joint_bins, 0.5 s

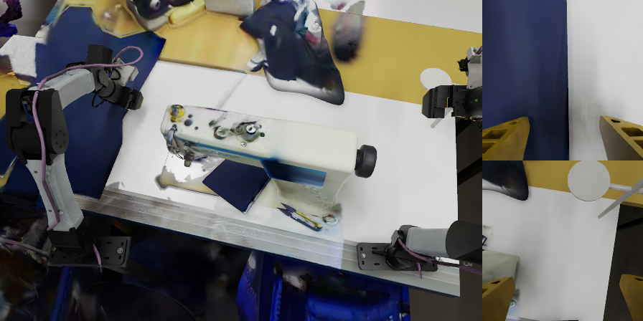R joints -13 77 98 -84 -6 -12, 271 -457 320, 47 -1 -88, -1 -100 1, 94. L joints -2 123 86 -33 7 15, 478 375 30, 35 -13 -93, -31 -95 1, 62. Camera -154 -18 955, 42 2 -91, 2 -100 -1

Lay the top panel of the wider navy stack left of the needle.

128 128 128 128 128 128 255 128 132 124 136 128 128 164
